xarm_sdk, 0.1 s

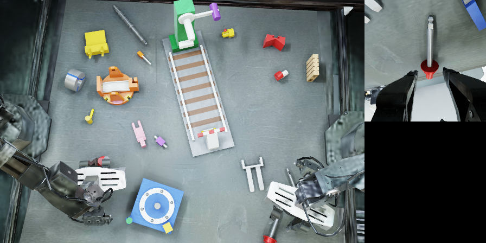R -200 -235 61, -36 16 -92, -39 -92 -1, 33. L -66 218 30, 49 5 -87, 10 -100 0, 16. Camera -184 7 948, 25 1 -97, 5 -100 1
right.set_servo_cartesian([-200.1, -234.9, 60.8, -179.5, 23.4, -22.9])
right.set_gripper_position(437)
left.set_servo_cartesian([-65.7, 217.5, 30.2, 179.8, -29.6, 5.8])
left.set_gripper_position(203)

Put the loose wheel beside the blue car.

right.set_servo_cartesian([-200.1, -234.9, 60.8, -179.5, 23.5, -22.9])
right.set_gripper_position(434)
left.set_gripper_position(0)
